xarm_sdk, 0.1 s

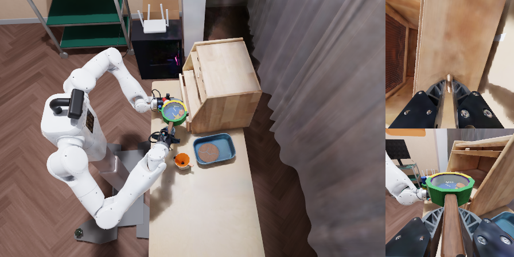R 415 33 244, 23 87 -43, 96 -27 -3, 24. L 486 304 88, 99 4 -17, -15 -20 -97, 9. Camera 472 -586 1431, 5 46 -89, 100 -9 1
right.set_servo_cartesian([414.9, 33.0, 244.5, -176.2, -64.7, 70.9])
right.set_gripper_position(235)
left.set_servo_cartesian([485.6, 303.9, 87.9, -99.7, -11.0, -85.6])
left.set_gripper_position(93)

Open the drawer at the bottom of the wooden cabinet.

right.set_servo_cartesian([427.5, 84.6, 239.0, -176.1, -66.2, 66.2])
right.set_gripper_position(0)
left.set_servo_cartesian([451.5, 300.2, 85.9, -99.9, -11.0, -85.7])
left.set_gripper_position(0)
